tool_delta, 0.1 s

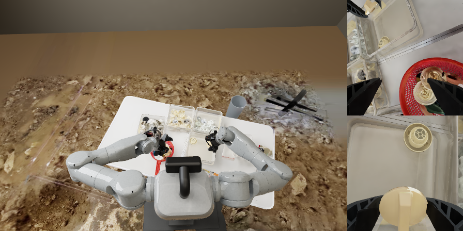R 226 1234 480, -29 95 13, 16 -9 98, 58. L -55 1150 444, 50 83 26, -47 51 -73, 67. Camera 1302, -2 86 50, 100 2 0

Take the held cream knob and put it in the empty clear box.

R496497527499495501489 L501504501491495497500
